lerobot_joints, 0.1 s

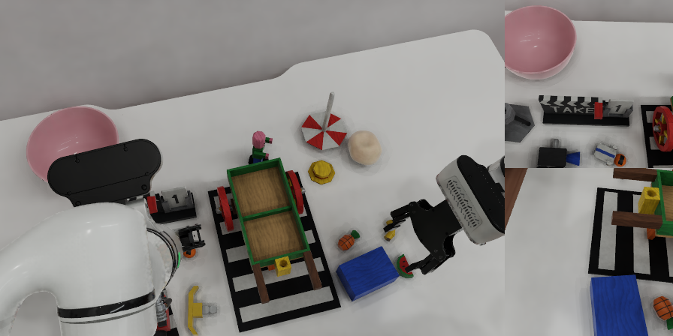R joints 29 79 -129 -65 101 61 -96, 301 -213 73, -1 48 -88, 99 14 6, 60. L joints -61 -82 144 117 -46 -81 -96, 348 112 194, 42 -7 -91, -2 -100 6, 12. Camera 111 68 804, 45 -11 -89, -25 -97 0
{"right_j1.pos": 29.1, "right_j2.pos": 78.5, "right_j3.pos": -129.5, "right_j4.pos": -65.4, "right_j5.pos": 101.0, "right_j6.pos": 60.9, "right_j7.pos": -95.5, "right_grip.pos": 99, "left_j1.pos": -61.1, "left_j2.pos": -81.8, "left_j3.pos": 144.2, "left_j4.pos": 116.6, "left_j5.pos": -45.7, "left_j6.pos": -81.4, "left_j7.pos": -96.4, "left_grip.pos": 20}

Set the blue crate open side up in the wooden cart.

{"right_j1.pos": 30.7, "right_j2.pos": 79.8, "right_j3.pos": -129.0, "right_j4.pos": -60.7, "right_j5.pos": 103.0, "right_j6.pos": 64.2, "right_j7.pos": -99.5, "right_grip.pos": 100, "left_j1.pos": -61.1, "left_j2.pos": -81.8, "left_j3.pos": 144.2, "left_j4.pos": 116.6, "left_j5.pos": -45.7, "left_j6.pos": -81.4, "left_j7.pos": -96.4, "left_grip.pos": 19}
